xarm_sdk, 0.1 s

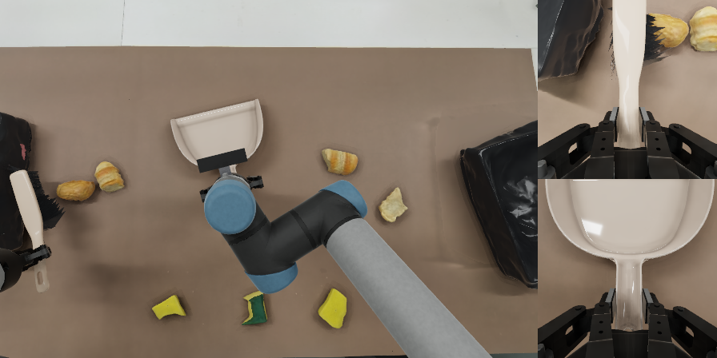R 556 66 86, 25 6 -97, 24 -97 0, 28. L 407 467 133, 15 6 -99, 37 -93 0, 21. Camera 449 2 874, 15 -2 -99, -2 -100 2
right.set_servo_cartesian([556.2, 66.3, 86.5, -179.9, -14.9, 13.7])
right.set_gripper_position(285)
left.set_servo_cartesian([407.4, 466.5, 133.4, -179.9, -9.4, 21.8])
left.set_gripper_position(215)

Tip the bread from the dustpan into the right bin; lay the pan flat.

right.set_servo_cartesian([557.1, 44.4, 103.2, -180.0, -15.1, 31.9])
right.set_gripper_position(2)
left.set_servo_cartesian([407.5, 466.6, 133.7, -179.9, -9.4, 21.8])
left.set_gripper_position(4)
